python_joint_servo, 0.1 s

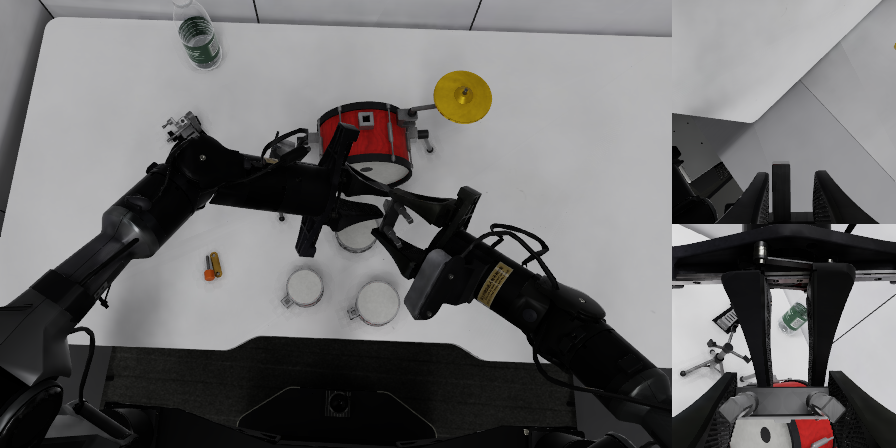R joints 33 76 -35 -52 -27 1, 280 -40 262, 55 78 -28, 73 -29 62, 46. L joints -29 94 -69 -68 51 -38, 301 -19 254, 8 -87 -49, 73 -28 62, 22. Camera 100 16 864, 27 2 -96, 6 -100 0
right.servo_j([0.572, 1.325, -0.614, -0.908, -0.477, 0.020])
right.gripper.move(0.046)
left.servo_j([-0.508, 1.647, -1.208, -1.190, 0.897, -0.660])
left.gripper.move(0.022)

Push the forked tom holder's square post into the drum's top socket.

right.gripper.move(0.001)
left.servo_j([-0.433, 1.575, -1.180, -1.122, 0.965, -0.657])
